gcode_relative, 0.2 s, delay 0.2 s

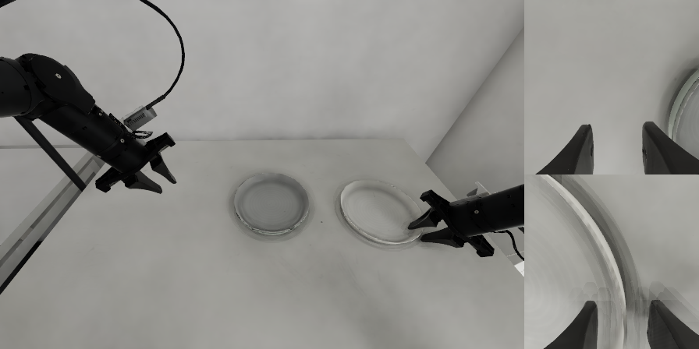R 324 -324 24, 28 29 -92, -66 -64 -40, 26. L 375 220 126, 17 -31 -94, 49 -80 35, 25. Camera 87 21 430, 71 0 -70, 0 -100 0

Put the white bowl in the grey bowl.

T1 G91 G1 X0.0 Y0.0 Z0.0 A-0.1 B0.0 C0.2 S0.0
T2 G91 G1 X0.0 Y0.0 Z0.0 A0.0 B0.0 C0.0 S25.3
